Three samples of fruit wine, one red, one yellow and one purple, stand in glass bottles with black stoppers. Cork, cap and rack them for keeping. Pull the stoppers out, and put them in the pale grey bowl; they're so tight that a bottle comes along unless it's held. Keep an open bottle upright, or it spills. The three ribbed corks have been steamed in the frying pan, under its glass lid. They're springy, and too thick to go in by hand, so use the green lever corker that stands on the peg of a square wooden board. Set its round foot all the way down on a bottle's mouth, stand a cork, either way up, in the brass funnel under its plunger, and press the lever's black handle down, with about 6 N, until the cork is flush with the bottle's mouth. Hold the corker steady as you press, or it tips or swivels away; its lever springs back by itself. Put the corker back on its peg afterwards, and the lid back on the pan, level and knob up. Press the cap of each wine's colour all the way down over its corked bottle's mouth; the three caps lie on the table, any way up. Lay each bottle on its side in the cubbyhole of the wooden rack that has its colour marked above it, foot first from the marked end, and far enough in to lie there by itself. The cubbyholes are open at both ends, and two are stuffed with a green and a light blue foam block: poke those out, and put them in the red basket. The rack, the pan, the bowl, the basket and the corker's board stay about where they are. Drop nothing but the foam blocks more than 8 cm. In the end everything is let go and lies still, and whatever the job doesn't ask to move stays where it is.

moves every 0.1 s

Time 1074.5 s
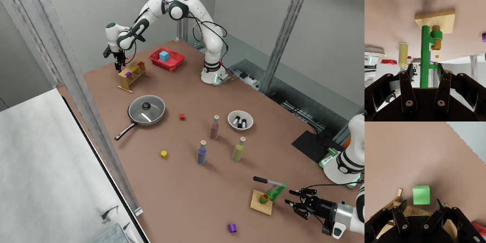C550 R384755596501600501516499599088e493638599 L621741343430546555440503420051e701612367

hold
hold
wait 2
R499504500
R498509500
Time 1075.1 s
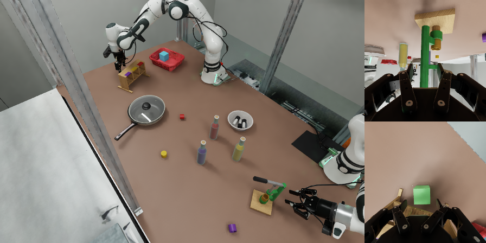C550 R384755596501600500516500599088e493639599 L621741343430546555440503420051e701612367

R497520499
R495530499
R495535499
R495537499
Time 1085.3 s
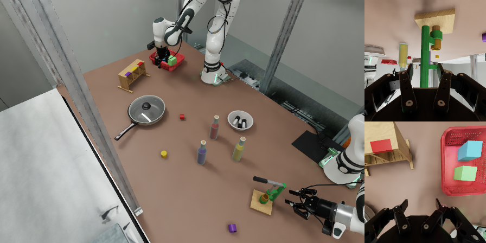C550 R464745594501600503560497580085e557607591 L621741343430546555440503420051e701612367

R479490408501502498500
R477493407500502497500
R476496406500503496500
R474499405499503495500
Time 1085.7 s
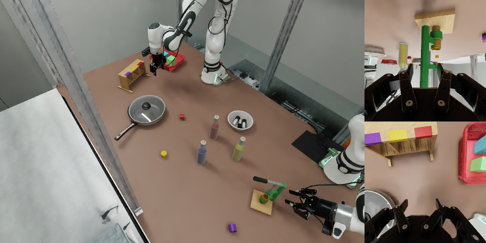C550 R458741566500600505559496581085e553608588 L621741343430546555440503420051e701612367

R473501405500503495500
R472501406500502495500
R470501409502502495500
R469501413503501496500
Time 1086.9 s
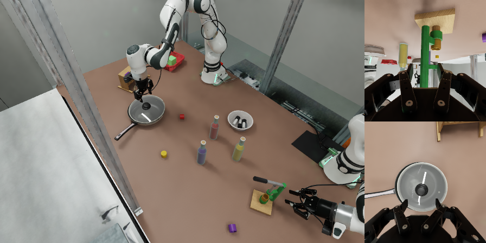C550 R444740499506600503557494582085e516622575 L621741343430546555440503420051e701612367

R489520501504503500500
R490514505504503501500
R490509506504503502500
R490505505503502502500
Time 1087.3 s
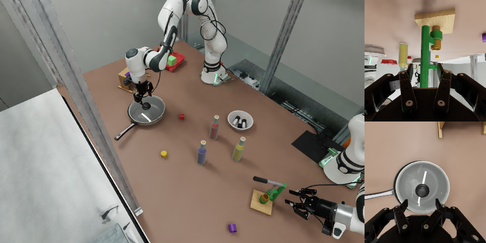C550 R443743498508600504558493581085e513624574 L621741343430546555440503420051e701612367

R490504505503502503500
R491504505503502502500e498503495
R491504505503502502500
R492504503503502502500
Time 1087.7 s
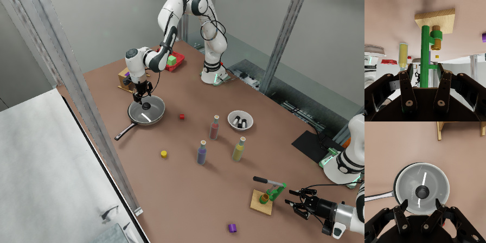C550 R442744499506600505558492581085e513624573 L621741343430546555440503420051e701612367

R495503501
R498503500
hold
hold
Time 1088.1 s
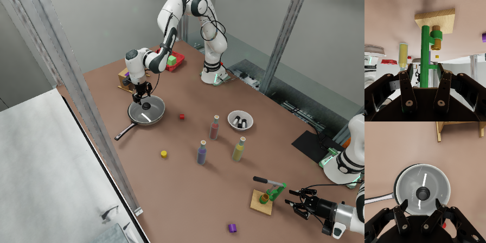C550 R441745499505600506559492580085e512625573 L621741343430546555440503420051e701612367

hold
hold
R501498501
R501499501
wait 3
R501502501 L500496498498500500516
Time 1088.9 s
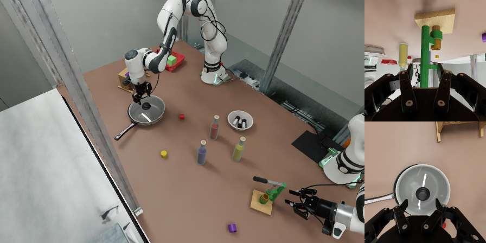C550 R441745499506600507560491580085e512625572 L621741343430546555440503420052e702611368

R501505501 L500492496496500500516
R501513502 L499480489489501498514
R501520503 L498469484483502496500
R501527503 L493451476474504493500
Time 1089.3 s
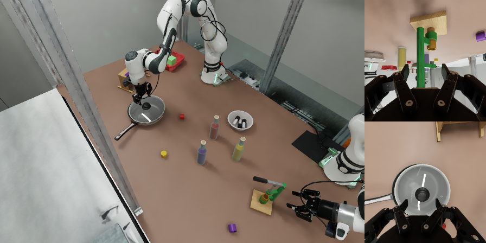C550 R441747500506600508559490580085e511626572 L621738339433554550438497421067e708610371

R501531502 L487437471467505492500
R501527501 L477430468461507489500
R501522500 L469429467458508488500
R501514500 L457442469459510485500
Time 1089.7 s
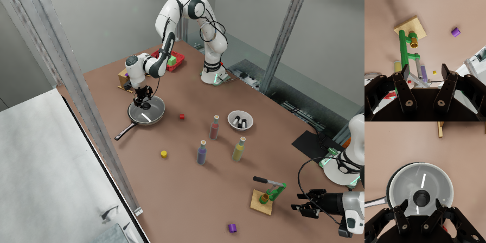C550 R441754501507599508559489580085e508628571 L615718329444578530431476432067e724608382

R501507499 L449456469460512483500
R501504500 L439476470464513480500
R500503500 L431491469467514478500
R500503500 L422509469470514476500
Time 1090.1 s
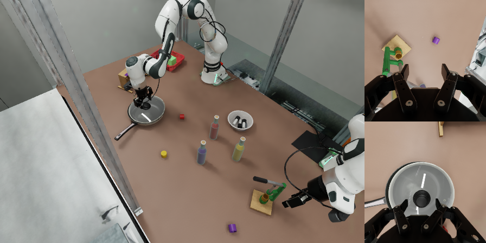C550 R441755500507599508559490580085e508628571 L600705323462593501418467453067e719608385

R500503500 L413522469472514475500
R501502501499500502460 L407537473473514474500
R502501501499500501460 L405546477474514474500
R502499502499500501460 L407557483474513473500
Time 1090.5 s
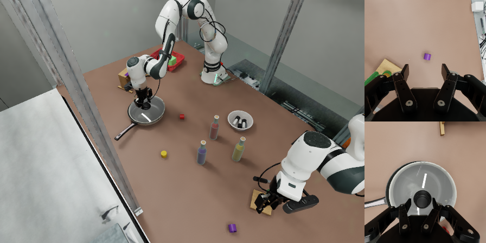C550 R441756500506600506559491580060e508628571 L577711316484595475406477475067e694613377

R501498502500500500460 L409563489473513472500
R501497503500500500460 L420571496470511472500
R500496502500500500460 L430576501468509473500
R500496502500500500460 L451580507466506478500
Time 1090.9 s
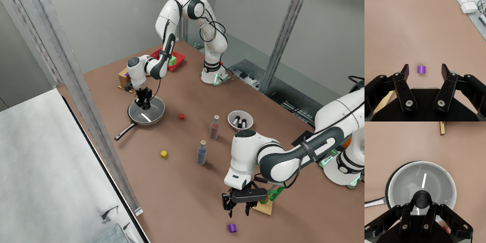C550 R441756500506600506559492580048e508628571 L557729317504585447401498490067e666628374

R500496502500500500460 L469580510466504483500
R500496502 L492572513468502490500
R500495501499500501490 L508563514471502495500
R499493500498500502490 L520550511477502500500
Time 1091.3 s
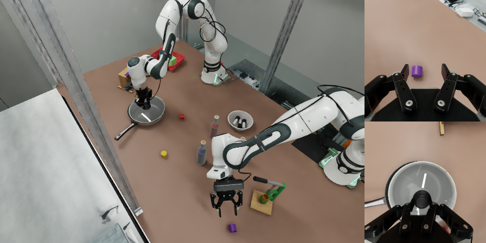C550 R441756500505600506559492580048e509628571 L553750323509563423400504492067e650644383

R498491499496500503490 L527541508481502502500
R498490498495500503490 L528534501487502502500
R498490497495500504490 L526530495491502501500
R499491496495500503490 L518526492495501500500
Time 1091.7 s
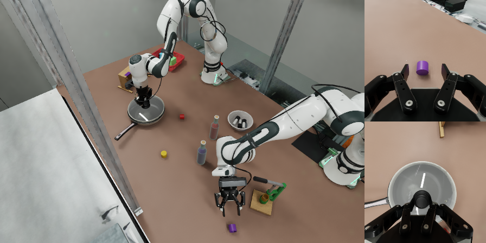C550 R440754501501600504560496580048e511626573 L559758324506551414400499493067e648647388

R500492494495500502490 L512524490
R501493494496500501490 L507520492
R501495493497500500490 L504517495
R501495492 L503516498
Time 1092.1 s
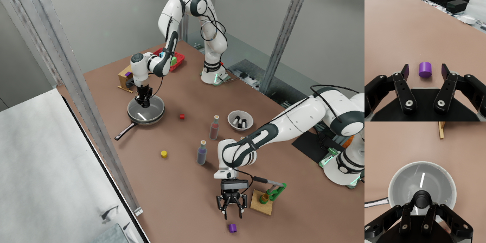C550 R441754502499600502560499580048e512625573 L561760322506550414400498492067e647647388

R500496492 L503515500
R500496491497500499490 L503515500
R500496492 L503515500
R500497494 L503514500
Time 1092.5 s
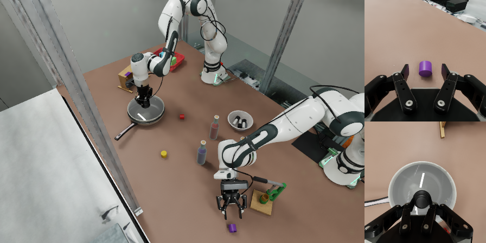C550 R441753501499600501560500580048e512624574 L561761322506550414400499493067e647648388

R500498496 L503510499
R499499497 L501505499
R498500498
R498502498 L499497499
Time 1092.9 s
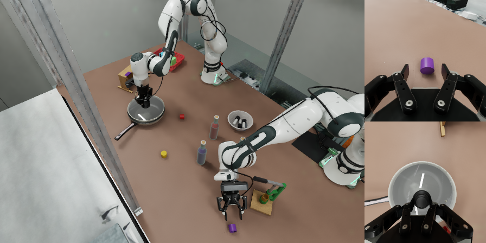C550 R441753500500600500560500580048e512624574 L562764322506550413400500494067e646649388

R498504498 L499497499
R498506498 L499497500
R498508498 L499497500
R498510498 L499497500
R498513498 L499498500
R498515498
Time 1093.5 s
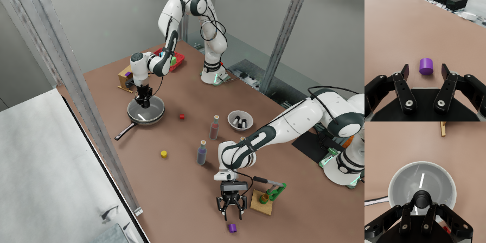C550 R441753500500600500560500580048e512625574 L561764322505550413400500494067e646649388

R498517499
R498516499
R498515500
R497512500
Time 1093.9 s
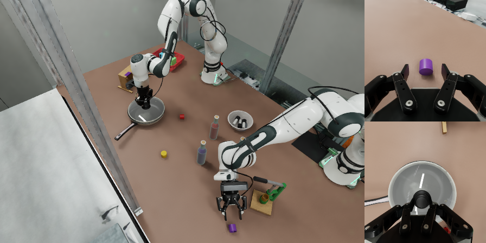C550 R441755500501600499560500580048e511625573 L561763322505550413400500494067e646649388

R497510501
R497509501
R497508501
R497508501
R497508501
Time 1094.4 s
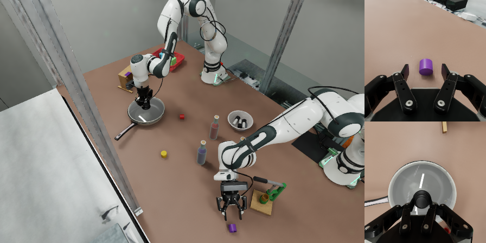C550 R441756500501600499560500580048e510626573 L561763322505550413400500494067e646649388

R497506500
R497505500
R498504499
R498504499
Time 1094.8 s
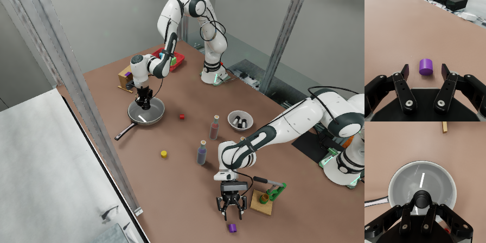C550 R441756500501600499560500580048e510626573 L561763322505550413400500494067e646649388

R498504500
R498504500
R498503500
R498503500
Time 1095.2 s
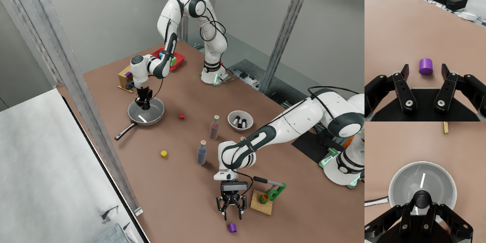C550 R440757500500600500559500581048e510626573 L561763322505550413400500494067e646649388

R500503500
R500503500
R501503500
R501503500
R501503500
R502501501 L501501499
R503500501 L501503498
R503500501500501499529 L500508494
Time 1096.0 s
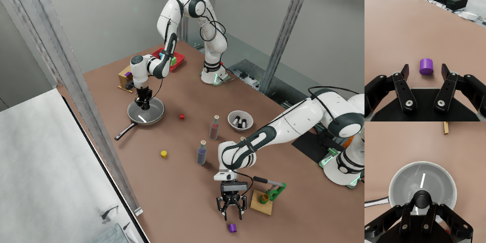C550 R440757500500600500559500581048e510626573 L562764322506550413400500494067e646649388

R503500501500501499529 L499513491
R503500501500501499529 L498518488
R503499501500500499521 L496522486
R503493501500500500509 L495523486
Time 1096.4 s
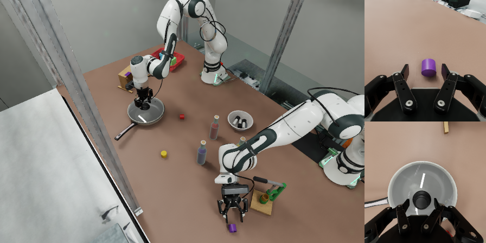C550 R440757500500600500559500580076e509627573 L563767319507551414400501493067e646650386

R503487501 L494522486
R504475500 L491517488
R507465501 L489513490498501502500
R518461499501496499490 L487509492498501502500
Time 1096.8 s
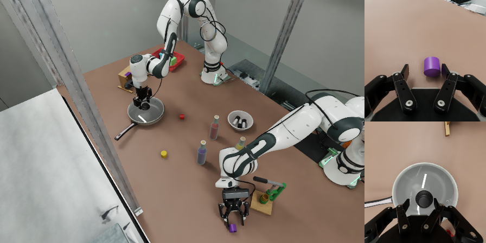C550 R439754498498600499559502581076e511626573 L564771317508552415400502492067e645652385

R530461498501494498490 L487507493497502502500
R551473493501488497491 L488506494497502502500
R569486491501483497500 L488505495497502502500
R588498491501478497500 L489505495497501502500
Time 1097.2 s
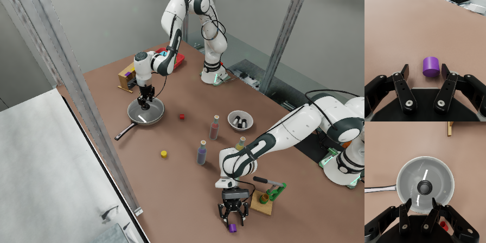C550 R448748493498600500550501587066e516622573 L564771317507552415400502493067e645653385

R600505493501474497500 L489505495497501502500
R602507496500473498500 L490505495497501502460
R601507501500472499500 L493504496498500502460
R592505508500474499500 L496503498499500502460
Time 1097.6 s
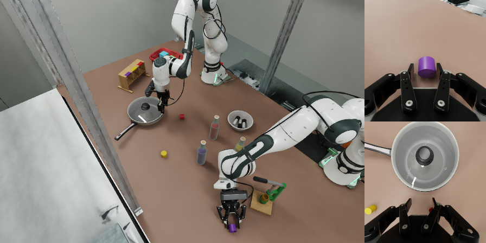C550 R476752487500600500525500597066e524618572 L562772316506551414400501494041e643655385

R584504513500476500500 L498500500499500501460
R569504517500479500500 L499497501499500501466
R557506519501482500500 L500497502500500500466
R541510519501487500500 L500494502500500500466
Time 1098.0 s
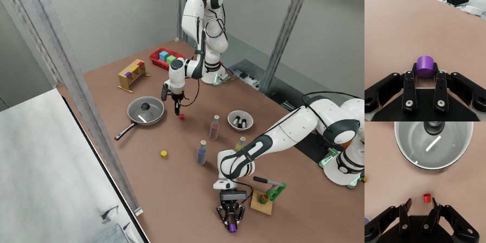C550 R496756487501600500504500600066e532615572 L561772316505550414400500494034e643656385

R529513518500491500500 L499492501
R518513515500495500500 L497483501
R510512514500496501500 L495475502
R505508512 L492466506502499500490
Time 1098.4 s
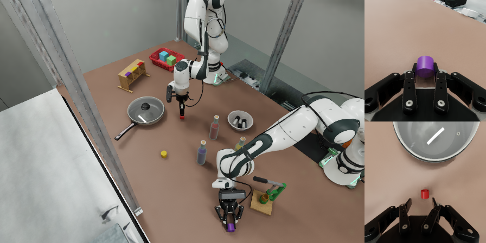C550 R501759489501600499499501600066e533615572 L558770316504550413400498494034e643655386

R503506510 L490459511504498501490
R503504509 L488458523509494504490
R503503508 L487461534514490508490
R503502509 L483464551522487512490
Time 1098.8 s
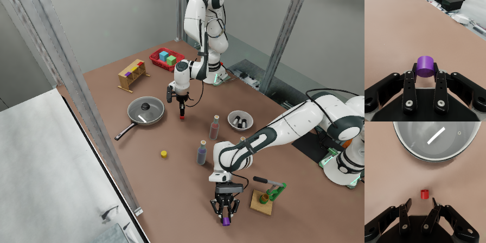C550 R502760489501600499498501600066e532615571 L551760321502556417401489490034e646651386

R502502509 L480467562528484516490
R502502508 L479466572534483518490
R501500506 L478464577538483519490
R500498504 L479459579540484521490
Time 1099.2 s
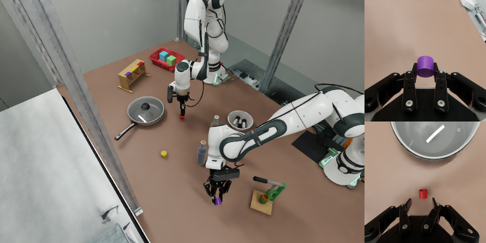C550 R502761491501600499498501600066e532615571 L542750343500578438408476469034e650644385

R499497503 L481455580540485522490
R498496502 L485449579540486522490
R498496502 L491445579539488522490
R499497502 L497442579539488521490
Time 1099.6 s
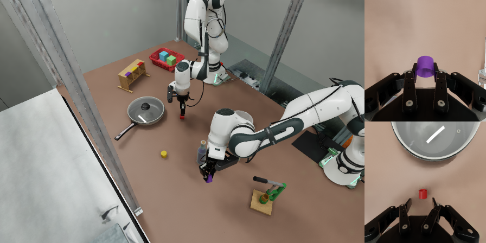C550 R502761491500600499497501600066e533615572 L532737365484594471420471447034e656635382

R500498502 L502440579539487520490
L506443577539487517490
L507447575538488515490
L508457569534490511490
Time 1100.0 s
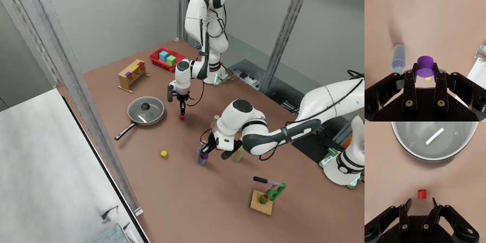C550 R502760491499600500497500600066e534614572 L528721388467594505434481427034e665627380

L507464564530492508490
L507475554523495505490
L506482546519497503490
L507492534513499502490
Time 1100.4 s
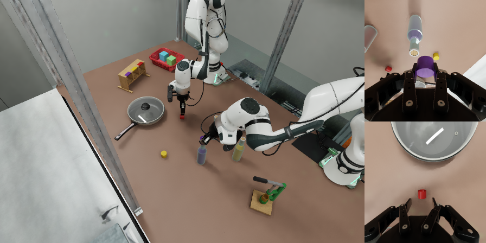C550 R502760492499600500497500600066e534614572 L527715403460589524441495420034e667625379

L508498524510500501490
L508506515507501501490
L507511510505502501490
L506513507504502501490
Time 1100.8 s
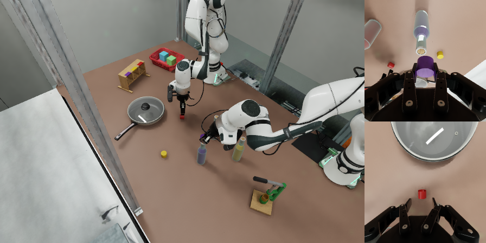C550 R502760491499600500497500600066e534614572 L528718406460587527442498418034e667625379

L505513507503502501490
L505509507503502501490
L505504508503503501490
L505499508503503501490
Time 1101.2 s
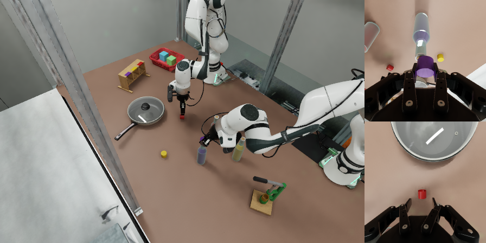C550 R502760491499600500497500600066e534614572 L528722406460587527442499418034e666627379

L505496508503503501490
L505494508503503501490
L505494508503502501490
L505495506502502501490
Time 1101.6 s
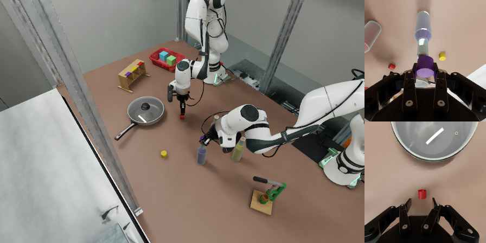C550 R502760491499600500497500600066e534614572 L528722408459587529441500419034e666627378

L505497503
L504498501
L504498499
L503497499
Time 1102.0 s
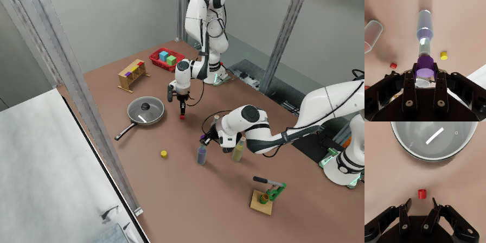C550 R502760491500600500497500600066e534614572 L528722408459586530440500420034e666626378

L503497499
L502498499
hold
hold
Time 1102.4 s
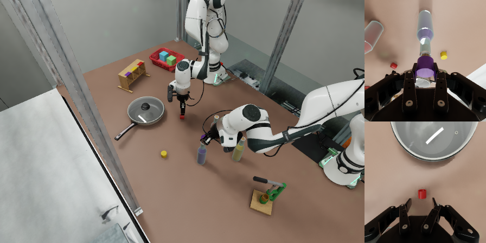C550 R502760491500600500497500600066e534614572 L529721408459586530440500420034e667626378

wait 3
R499502499
R499505498
R499513498
R498519498501501500500
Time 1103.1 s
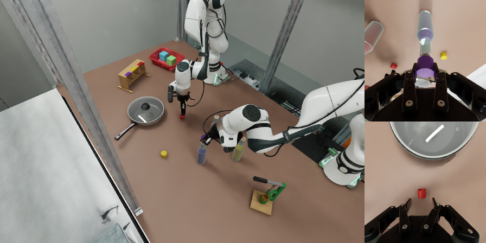C550 R503762492501600500497500600066e532615571 L529721408459586530440500420034e667626378

R496524497
R494527496
R493527496
R493525496
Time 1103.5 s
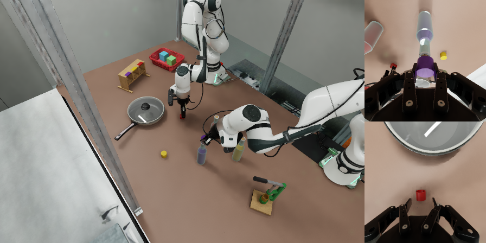C550 R504769492502600501498499600066e527618568 L529721408459586530440500420034e667626378

R493519496
R494514496
R494508496499499503500
R493504496499499503500
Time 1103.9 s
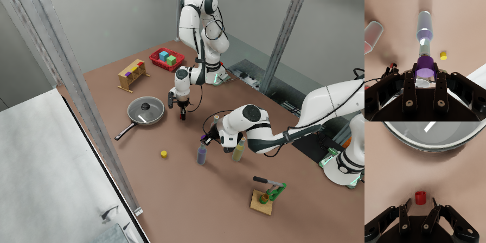C550 R504773492503600501498499600066e524620566 L529721408459586530440500420034e667626378

R493501497499499503500
R493500498499499503500
R493501498499499503500
R493501498499499503500
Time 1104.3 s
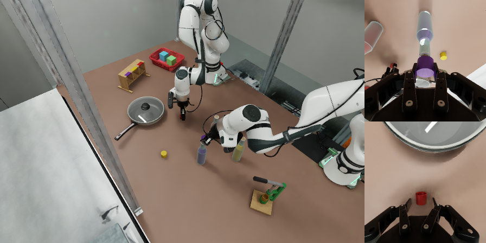C550 R503773491502600501498499600066e524621566 L529721408459586530440500420034e667626378

R494501499499499503460
R496501499500500502460
R499501500500500501460
R500501499500500500460
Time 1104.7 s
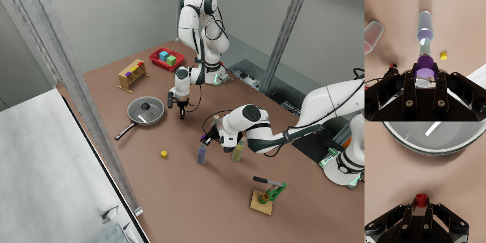C550 R502773491500600500498500600034e523621566 L529721408459586530440500420034e667626378

R501500499500500500466
R500500500500500500467
R500500500500500500467
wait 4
R500497500
R500493500
R500483500
